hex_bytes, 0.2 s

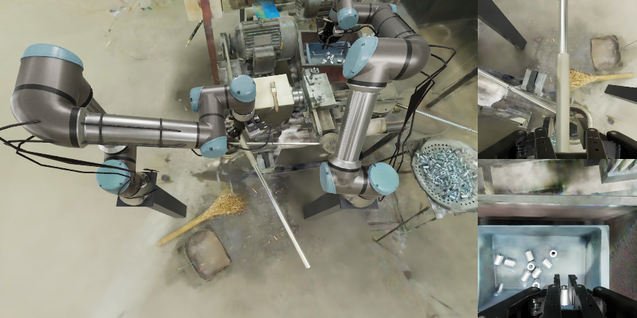R 442 978 996, 0 100 0, -100 0 -1, 14. L 5 870 425, 0 100 0, -90 0 -44, 40. Camera 1846, -2 94 34, 100 2 0

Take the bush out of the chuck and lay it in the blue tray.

7FB80486C800800800FFF8008008008008008008C5
